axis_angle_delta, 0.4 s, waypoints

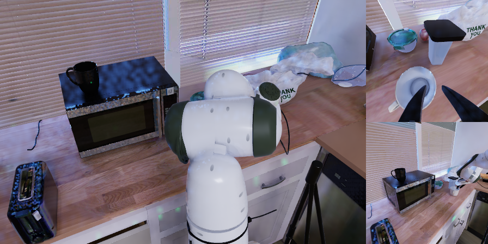R 516 -444 89, 46 -20 -87, -42 -91 -2, 42. Camera -191 181 848, 71 -34 -62, -43 -90 0

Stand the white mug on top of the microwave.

position: 0.9 -1.0 -1.6; rotation: -0.88 0.37 -0.30 1.1; gripper: 4.2
